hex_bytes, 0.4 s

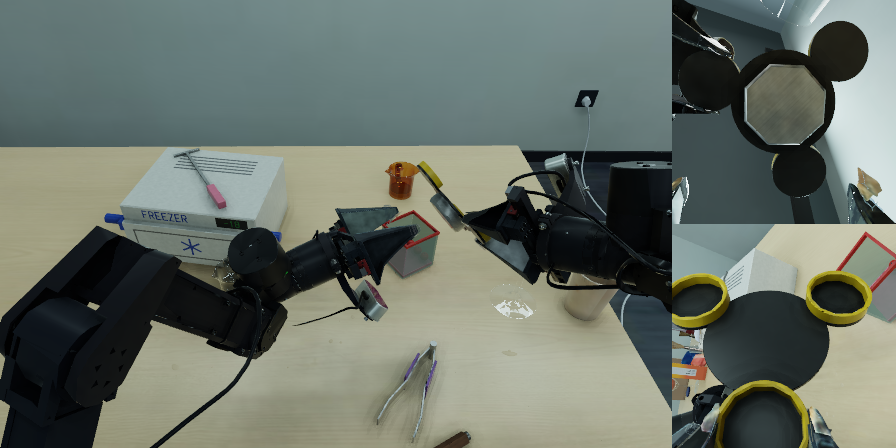R 177 379 432, -64 39 67, 56 83 5, 42. L 79 392 463, 91 -30 30, -17 40 90, 81. Camera 605, 0 65 76, 100 0 0

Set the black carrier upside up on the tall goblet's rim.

A207776325299FD483FFF83E82C5BA5836CA201115
